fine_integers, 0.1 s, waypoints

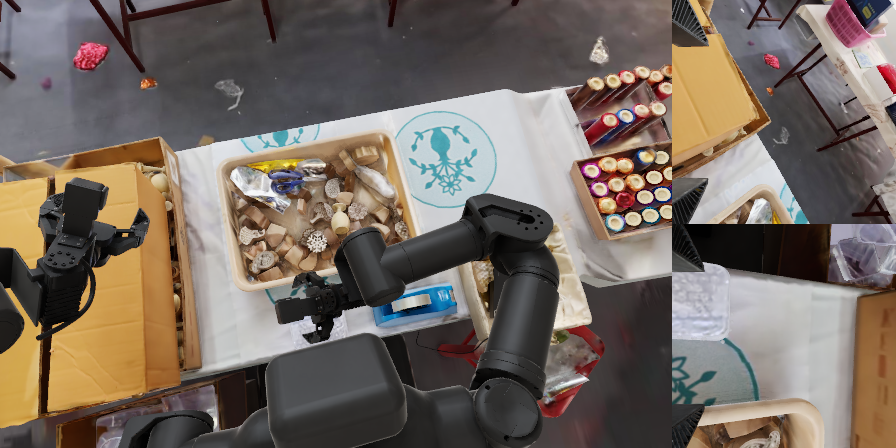R 225 59 107, 0 48 -88, 100 8 4, 108. L 443 347 406, 74 6 -67, -29 -87 -40, 107. Camera 142 -19 1119, 26 -4 -96, -16 -99 0
22529,5868,10690,-18635,-20306,-5151,10800,44305,34687,40635,-25799,6384,-11161,10745

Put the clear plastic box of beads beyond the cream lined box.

19273,233,9715,-18775,-20560,-5243,10766,44315,34720,40668,-25807,6367,-11152,10758
